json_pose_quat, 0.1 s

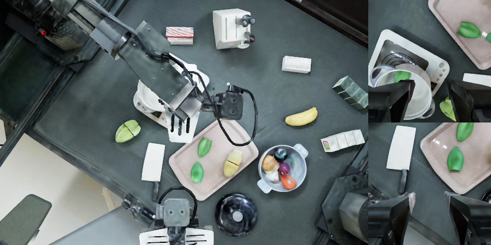R -243 -50 87, 37 28 -89, 55 -83 -3, 39. L -36 69 143, 6 0 -100, -87 -49 -5, 39. Camera -108 8 731, 8 6 -99, 54 -84 -1
{"right": {"position": [-0.243, -0.050, 0.087], "rotation": [0.084, -0.931, -0.277, -0.224], "gripper": 0.039}, "left": {"position": [-0.036, 0.069, 0.143], "rotation": [0.014, -0.862, 0.506, -0.025], "gripper": 0.039}}

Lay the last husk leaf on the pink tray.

{"right": {"position": [-0.253, -0.029, 0.084], "rotation": [0.076, -0.942, -0.250, -0.212]}, "left": {"position": [-0.026, 0.077, 0.138], "rotation": [0.026, -0.835, 0.549, -0.024], "gripper": 0.038}}
